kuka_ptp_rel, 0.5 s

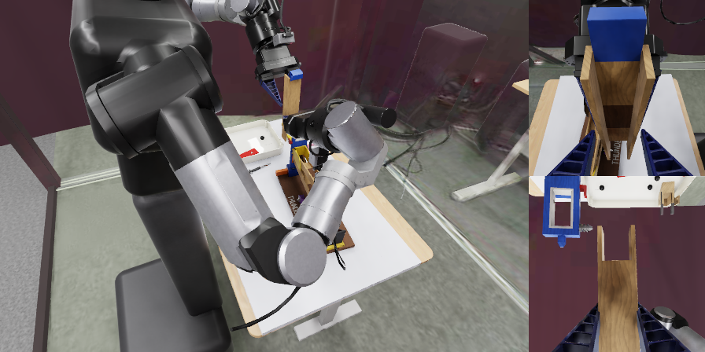R joints -24 -44 16 -115 -100 67 34, 305 -8 341, 0 87 -49, -100 0 -1, 34. L joints -39 65 -29 -123 106 53 131, 305 13 379, 1 -86 -52, -100 -1 0, 45. Camera -19 -605 821, 26 64 -72, 92 -38 0

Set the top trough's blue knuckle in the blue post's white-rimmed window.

R: GRIP(0.0)
L: PTP_REL {A1 -0.04, A2 -0.20, A3 -0.40, A4 0.07, A5 -0.42, A6 -0.20, A7 -0.23}
L: GRIP(41.2)
